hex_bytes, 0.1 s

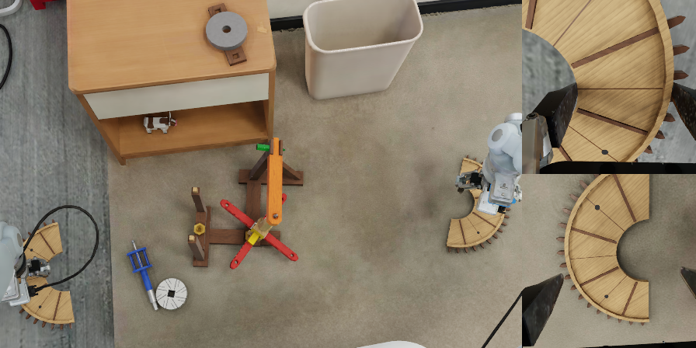R 520 1327 412, 12 99 -4, -95 12 30, 98. L -540 1372 228, -13 99 -4, -95 -14 -27, 74. Camera 1443, 0 94 34, 100 0 0

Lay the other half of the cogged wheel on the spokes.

7CA78284380B7FE80205F7FF804802800800800AE4
